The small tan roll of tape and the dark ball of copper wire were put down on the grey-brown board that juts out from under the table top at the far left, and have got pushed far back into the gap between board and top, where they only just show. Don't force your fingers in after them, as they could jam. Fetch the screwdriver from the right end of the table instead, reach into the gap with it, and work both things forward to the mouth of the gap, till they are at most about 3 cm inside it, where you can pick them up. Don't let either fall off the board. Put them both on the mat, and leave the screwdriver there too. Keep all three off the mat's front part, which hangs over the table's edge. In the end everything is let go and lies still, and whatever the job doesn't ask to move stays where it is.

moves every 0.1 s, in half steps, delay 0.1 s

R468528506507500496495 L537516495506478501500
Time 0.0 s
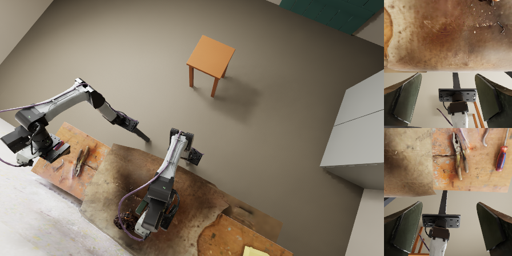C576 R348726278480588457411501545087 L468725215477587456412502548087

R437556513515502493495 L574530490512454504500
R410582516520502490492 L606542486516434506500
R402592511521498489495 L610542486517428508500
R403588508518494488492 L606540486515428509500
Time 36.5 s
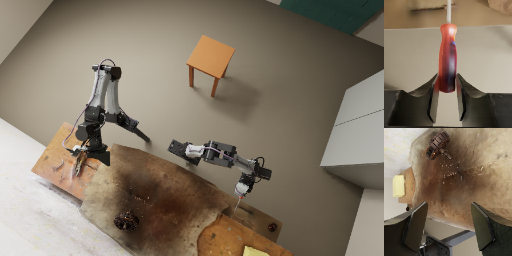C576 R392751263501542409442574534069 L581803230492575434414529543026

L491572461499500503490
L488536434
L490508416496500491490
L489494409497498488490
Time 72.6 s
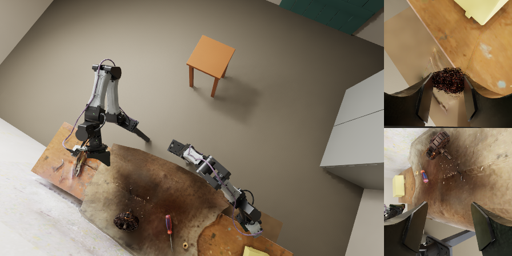C576 R392751263501542409442574534069 L577794180533554423409496458046

L358414458484524482490
L356414455482522483490
L353422457482522488490
L351430461483520489490
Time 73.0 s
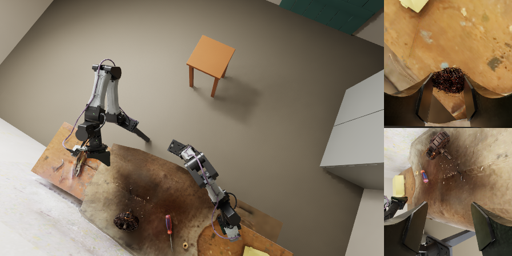C576 R392751263501542409442574534069 L549792176522554419404498473046

L352436463485520491490
L356440465483518492490
L358444466484516494490
L377460472482508495490
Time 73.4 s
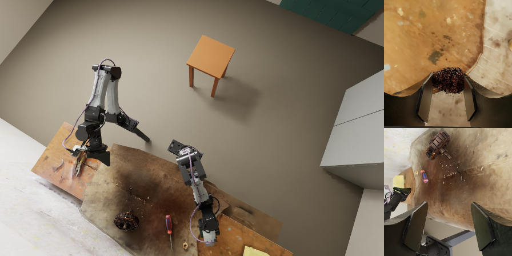C576 R392751263501542409442574534069 L522791172509555417401499489046

L395474478482502495490
L415490483481496496490
L428498485481492496490
L455508482482492498490
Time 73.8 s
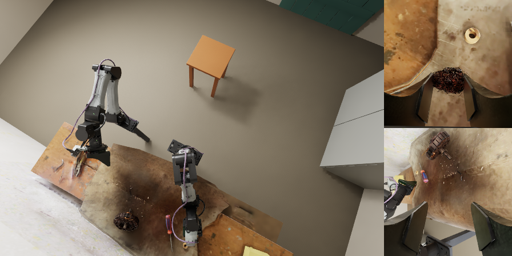C576 R392751263501542409442574534069 L501794171504554416400500496046

L475516483484490498490
L498500482486490500490
L503496491490492499490
L503496498494496499490
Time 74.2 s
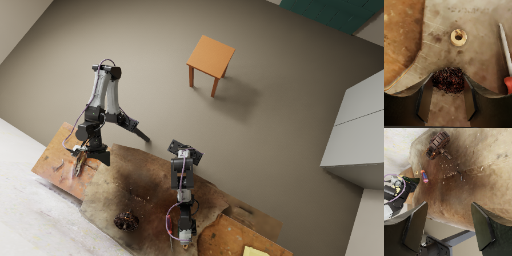C576 R392751263501542409442574534069 L496797169506549413400500493046

L502496499
L500496500
L501496502
hold
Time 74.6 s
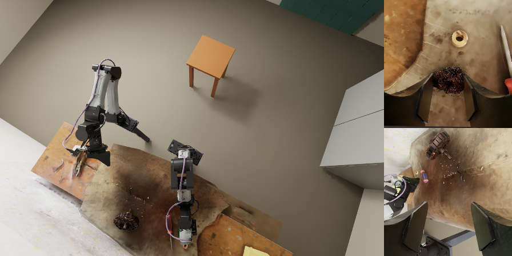C576 R392751263501542409442574534069 L497797169507548413400500493046

hold
hold
hold
hold
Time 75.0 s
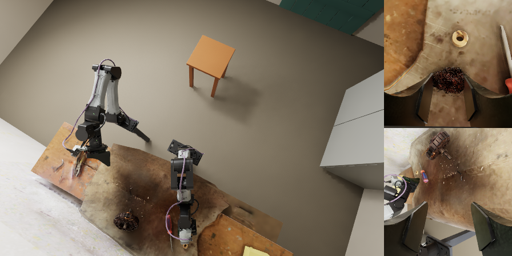C576 R392751263501542409442574534069 L497797169507548412400501492046

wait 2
L500498500500500500528
L500498500500500500528
L500498500500500500525
hold
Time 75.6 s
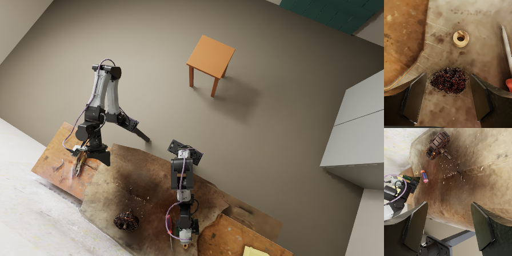C576 R392751263501542409442574534069 L497797169508548412400501491072

hold
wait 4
L498464508
L496430517
L497396528508502502500
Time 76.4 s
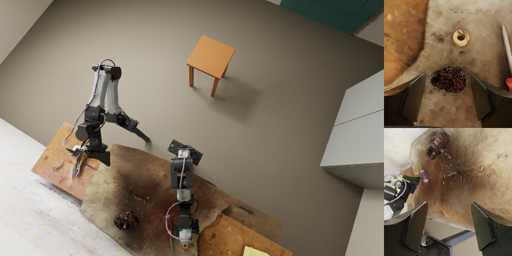C576 R392751263501542409442574534069 L497796170508549413400501491072

L497378533513504501500
L498390537527508501500
L501408542540510503500
L503428556550512503500
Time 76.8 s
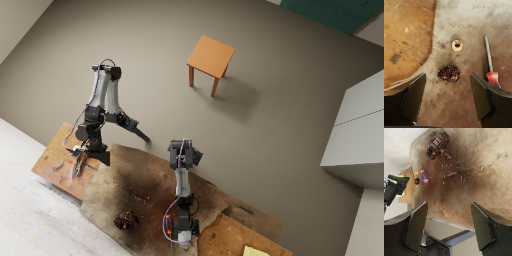C576 R392751263501542409442574534069 L497776173507551414400501492072

L506440568556514502500
L503466560544510502500
L500486548530510502500
L497504535520508501500
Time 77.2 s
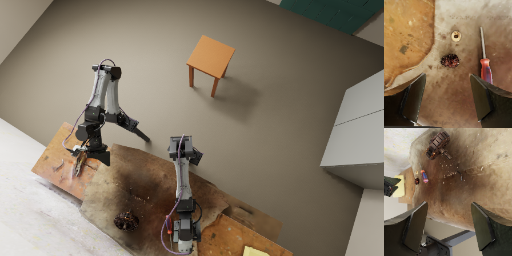C576 R392751263501542409442574534069 L497766177504565424400501495072

L500498519510506501500
L503486505
L503480498
L503476493494504499500
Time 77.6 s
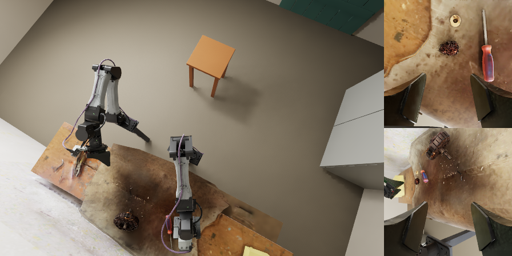C576 R392751263501542409442574534069 L497769182502573432400500497072

L502478492494502499500
L500484493
L501490497
hold
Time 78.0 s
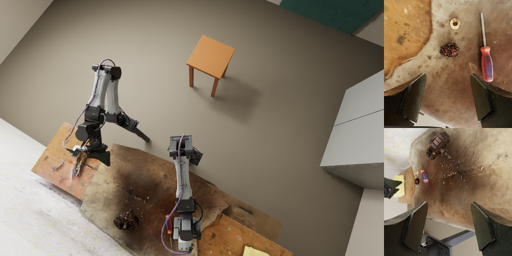C576 R392751263501542409442574534069 L497766182501572430400501499072

hold
hold
hold
hold
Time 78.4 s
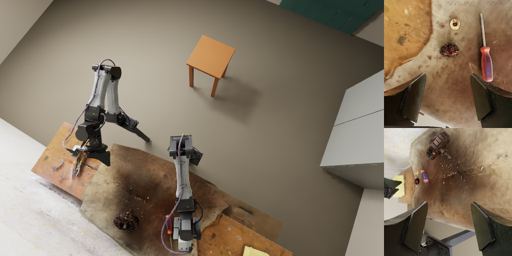C576 R392751263501542409442574534069 L497766182501572430400501499072

hold
hold
hold
hold
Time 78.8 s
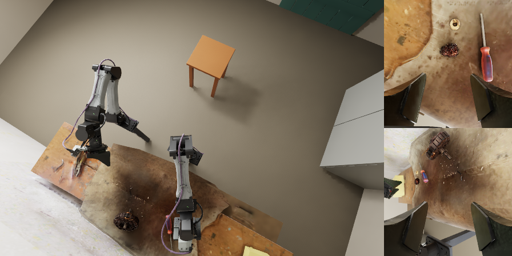C576 R392751263501542409442574534069 L497766182501572430400501499072

hold
hold
hold
hold
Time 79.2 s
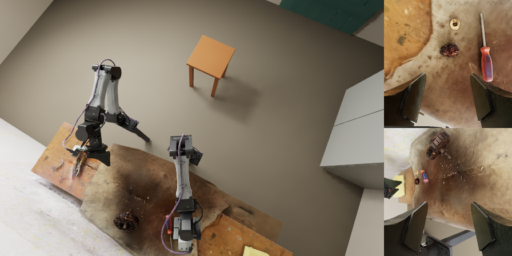C576 R392751263501542409442574534069 L497766182501572430400501499072

done
